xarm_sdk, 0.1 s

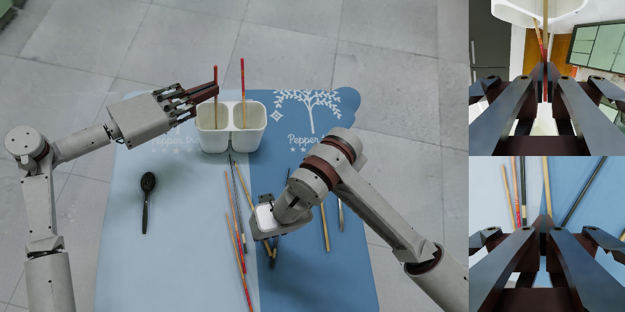R 479 63 51, 0 5 -100, 20 -98 -5, 0. L 740 166 189, 50 -85 -13, 84 52 -16, 4. Camera 370 145 718, 40 -4 -92, -4 -100 3
right.set_servo_cartesian([479.4, 63.0, 50.6, -177.1, -0.4, 11.3])
right.set_gripper_position(0)
left.set_servo_cartesian([740.2, 165.5, 188.9, -129.0, 77.8, 172.1])
left.set_gripper_position(48)

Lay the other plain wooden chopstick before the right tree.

right.set_servo_cartesian([478.2, 65.1, 38.3, -179.2, -0.3, 11.8])
left.set_gripper_position(0)
